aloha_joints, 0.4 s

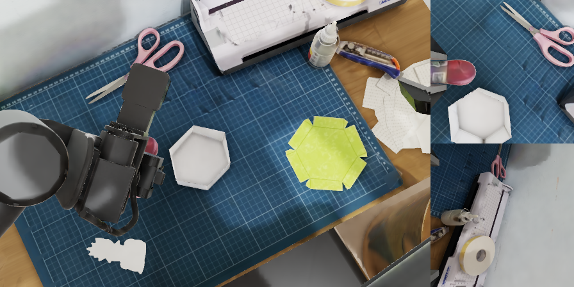R joints 53 -9 -41 -158 -22 49 30, 259 -328 225, 78 22 -59, 27 -96 0, 107. L joints -62 38 -80 -109 117 67 60, 340 68 115, 17 -12 -98, -75 -65 -6, 29. Camera 172 37 836, 19 -11 -98, -51 -86 0
[-1.088, 0.661, -1.399, -1.897, 2.047, 1.168, 1.043, 0.27, 0.925, -0.164, -0.709, -2.759, -0.391, 0.848, 0.529, 1.00]

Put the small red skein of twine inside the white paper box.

[-1.175, 0.463, -1.461, -1.761, 2.032, 1.349, 0.949, 0.21, 0.925, -0.164, -0.709, -2.759, -0.391, 0.848, 0.529, 1.00]
